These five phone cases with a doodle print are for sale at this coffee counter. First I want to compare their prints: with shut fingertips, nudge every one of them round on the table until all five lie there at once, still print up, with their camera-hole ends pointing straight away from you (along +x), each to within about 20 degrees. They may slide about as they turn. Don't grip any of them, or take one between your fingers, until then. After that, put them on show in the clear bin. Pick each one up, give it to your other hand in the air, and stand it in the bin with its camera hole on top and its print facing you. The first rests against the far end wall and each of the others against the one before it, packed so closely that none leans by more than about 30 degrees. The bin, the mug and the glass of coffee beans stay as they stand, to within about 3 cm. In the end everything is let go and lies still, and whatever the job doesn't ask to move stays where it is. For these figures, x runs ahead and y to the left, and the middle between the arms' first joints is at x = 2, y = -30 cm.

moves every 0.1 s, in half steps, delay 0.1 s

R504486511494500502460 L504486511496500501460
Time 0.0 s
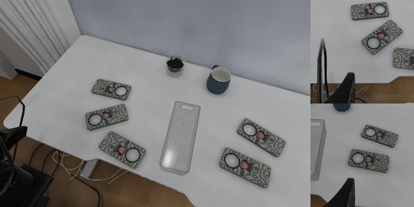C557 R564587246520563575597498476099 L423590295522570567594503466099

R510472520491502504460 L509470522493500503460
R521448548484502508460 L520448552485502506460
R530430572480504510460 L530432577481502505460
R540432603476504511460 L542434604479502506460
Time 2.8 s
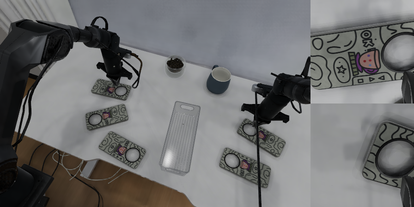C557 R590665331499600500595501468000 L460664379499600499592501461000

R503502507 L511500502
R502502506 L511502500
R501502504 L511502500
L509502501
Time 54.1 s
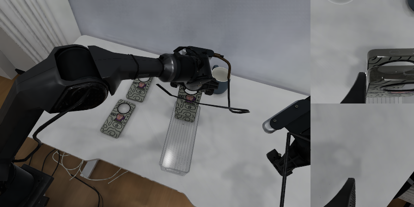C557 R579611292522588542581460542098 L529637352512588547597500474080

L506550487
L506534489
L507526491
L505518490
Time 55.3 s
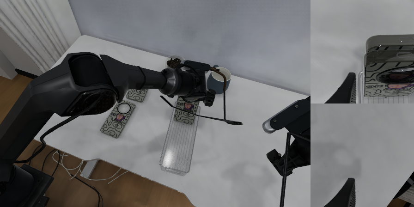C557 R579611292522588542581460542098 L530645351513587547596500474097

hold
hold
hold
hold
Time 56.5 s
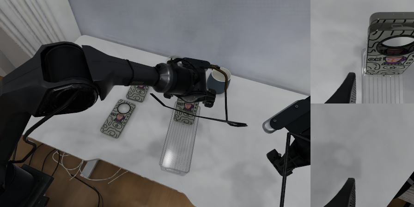C557 R579611292522588542581460542098 L524634345511589544597499477097

L375488610476484511500
L371504610473492515500
L381538597471504513500
L389566586469512514500
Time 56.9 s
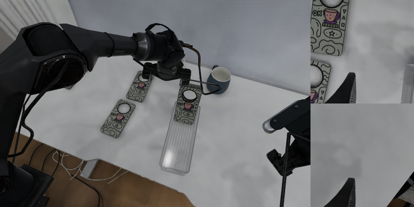C557 R579611292522588542581460542098 L503635364501595530599504485097

L397604567468518510500
L404622556467520509500
L414620544473518502500
L425610538478514498500
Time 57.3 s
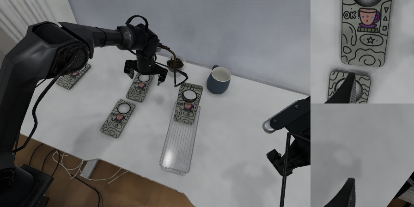C557 R579611292522588542581460542098 L486654373497599511597506475097

L445582530485510495500
L463556527491508493500
L484526519498504494500
L495508515502502495500
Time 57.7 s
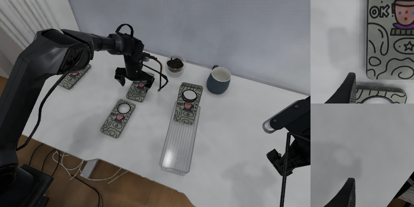C557 R579611292522588542581460542098 L478666375499600502595502470097

L502498512
L502496512
L500498511
L499498509
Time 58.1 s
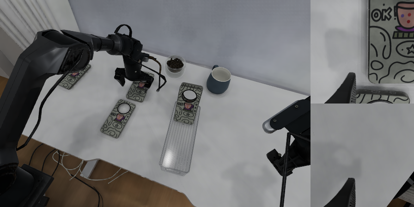C557 R579611292522588542581460542098 L478666376499600503595501470097

L501498508
L500498506
L500498504
hold
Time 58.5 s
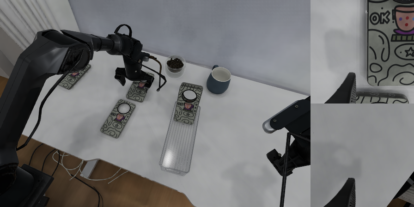C557 R579611292522588542581460542098 L479666376500600504595501470097

hold
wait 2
L500522500
L500542500
L500558500
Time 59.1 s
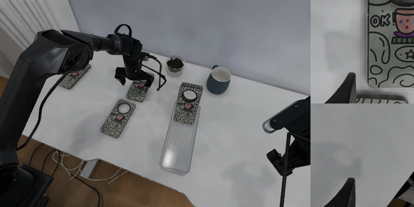C557 R579611292522588542581460542098 L479668377501600504595501470097

L499564498
L500552500
L500538500
L500522500
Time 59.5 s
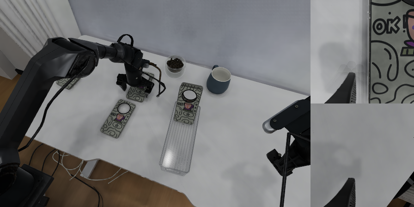C557 R579611292522588542581460542098 L479677377500600504595501470097

L498510501
R491492521504510509500 L498504501
R482484543505522518500
R461472582509540535500 L500502500500500500472
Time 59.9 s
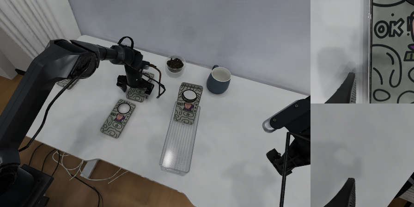C557 R578611294521589541584462539098 L479678377501600504595501470097

R442462610514554548500 L499502498500500500472
R419460623512562560500 L499502498500500500484
R404460625510566565500 L499502498498500501491
R388464620505566569500 L499502498498500501491
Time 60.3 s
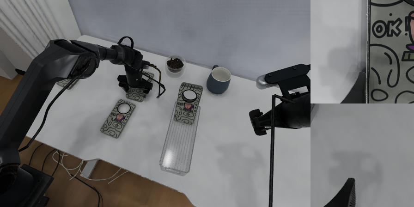C557 R568606313510591541599486507098 L479678377501600504595500470080

R377468614501564570500 L499502498498500501491
R362472605495560571500 L497472497
R353474597491558570500 L497442497
R344474584484554570500 L479410485504508509490
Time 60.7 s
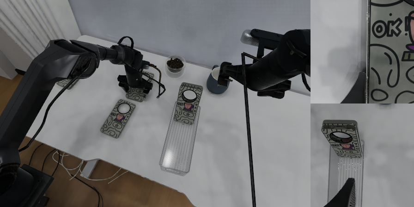C557 R547603331491591540593522472098 L479676376500600503595501470080

R338474575482552569500 L465384477508514516490
R332476558475546568500 L443370458518528525490
R327476547472542567500 L435366442525538531490
R336478531468536562500 L450358425536550527490
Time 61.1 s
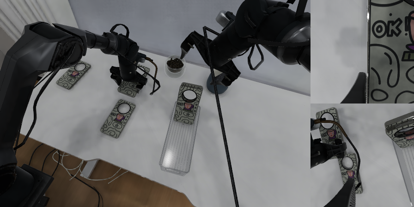C557 R521601343469589534568546443098 L469657370489599509590513459080

R345478519468532557500 L470352422545558521490
R381480507473522542500 L499348415551568510490
R410482500480514531500 L519346409555574503490
R448484499490506519500 L530356407552574495490
